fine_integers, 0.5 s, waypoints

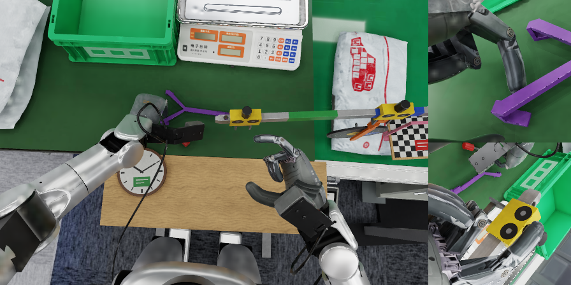R 299 -83 347, 9 99 -10, 100 -9 1, 66, tips 76 114 123, 70 163 133, 26 100 80, 22 99 84, 8 124 87. L 438 135 10, 0 1 -100, -100 5 0, 29, tips 40 -132 113, 23 -140 147, -11 -109 87, -17 -112 85, -26 -133 88. Camera 209 -22 908, 20 2 -98, 9 -100 0
29929,-8349,34721,-13509,-12358,-12320,6565,7645,11430,12335,7033,16301,13260,2598,10018,8025,2239,9859,8359,823,12391,8723,43848,13515,960,-21628,22675,47,2895,4030,-13245,11337,2307,-14008,14715,-1107,-10910,8693,-1714,-11165,8522,-2629,-13297,8845

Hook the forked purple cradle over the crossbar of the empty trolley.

29922,-8343,34733,-13489,-12371,-12310,7008,7643,11438,12331,7024,16218,13268,2599,10017,8028,2241,9859,8366,823,12391,8723,43961,13452,1069,-21616,22677,36,0,3593,-13899,9838,2155,-13132,14276,-1107,-10910,8688,-1714,-11165,8521,-2629,-13297,8845
